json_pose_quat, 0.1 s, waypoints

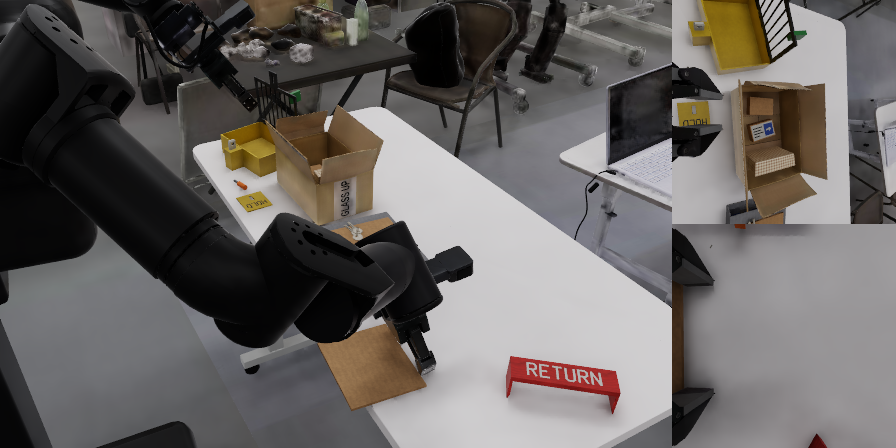R 463 -245 -1, 27 -2 -96, -6 -100 0, 93. L 379 330 243, 57 0 -82, 0 -100 0, 26. Camera 39 -869 761, 34 75 -56, 91 -42 0
{"right": {"position": [0.463, -0.245, -0.001], "rotation": [0.005, 0.990, -0.028, 0.135], "gripper": 0.093}, "left": {"position": [0.379, 0.330, 0.243], "rotation": [0.001, 0.954, -0.002, 0.299], "gripper": 0.026}}

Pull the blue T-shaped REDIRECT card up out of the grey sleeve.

{"right": {"position": [0.436, -0.244, -0.003], "rotation": [0.005, 0.991, -0.027, 0.132], "gripper": 0.092}, "left": {"position": [0.379, 0.330, 0.244], "rotation": [-0.001, 0.956, 0.002, 0.294]}}
